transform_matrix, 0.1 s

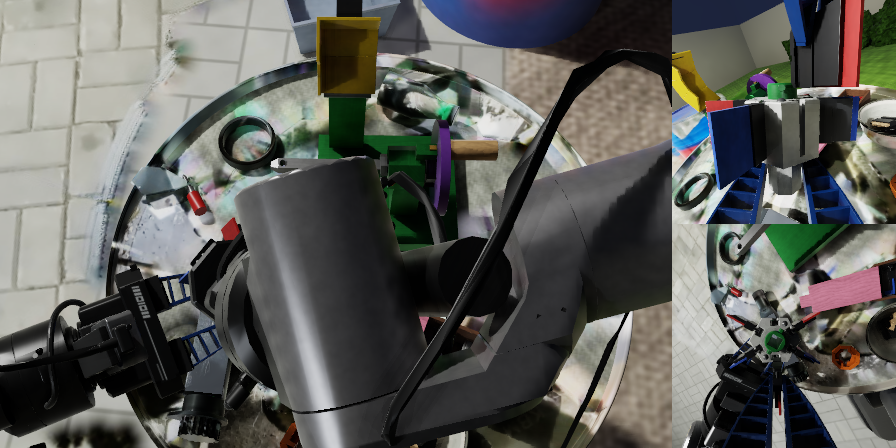R 303 109 214, 30 24 -92, -52 -77 -37, 9. L 348 133 115, 44 -90 -9, -88 -40 -26, 30. Camera 126 34 797, 41 1 -91, 3 -100 0
right matrix: 0.800 -0.520 0.300 0.303 -0.591 -0.769 0.242 0.109 0.104 -0.371 -0.923 0.214; gripper: 0.009
left matrix: -0.199 -0.878 0.436 0.348 -0.193 -0.401 -0.895 0.133 0.961 -0.262 -0.089 0.115; gripper: 0.030

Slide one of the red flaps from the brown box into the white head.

right matrix: 0.800 -0.520 0.299 0.303 -0.591 -0.770 0.242 0.112 0.104 -0.370 -0.923 0.211; gripper: 0.000
left matrix: -0.199 -0.878 0.436 0.348 -0.193 -0.402 -0.895 0.133 0.961 -0.262 -0.089 0.115; gripper: 0.000
